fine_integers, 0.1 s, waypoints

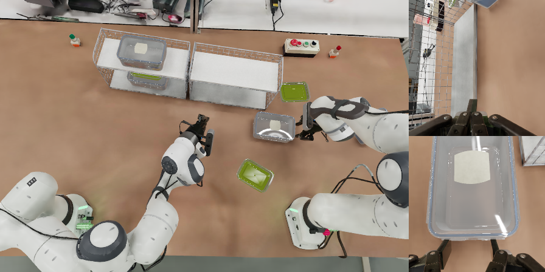R 385 -502 58, 5 34 -94, 99 -13 0, 56. L 412 -64 96, 72 -41 -56, -59 6 -80, 0. Camera -2 0 1176, 29 -5 -95, 1 -100 5
38455,-50196,5799,-21727,-19083,-3842,5634,41185,-6354,9600,-15086,19781,-12130,0

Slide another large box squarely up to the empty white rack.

39423,-45152,5809,-22207,-18600,-3912,5662,41200,-6312,9561,-15097,19807,-12145,7
